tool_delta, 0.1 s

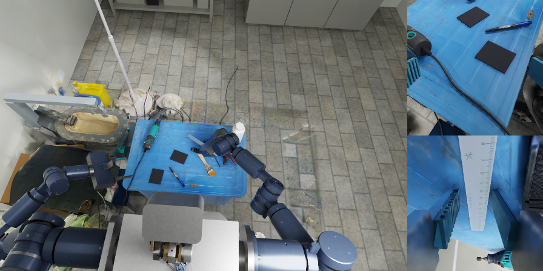R 25 1238 587, -42 84 33, -60 1 -80, 28. L -344 1116 402, 72 61 33, 41 0 -91, 92. Camera 1256, 2 89 46, 100 -2 0

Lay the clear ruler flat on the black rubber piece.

R500500500500500500501 L501502501500500500501
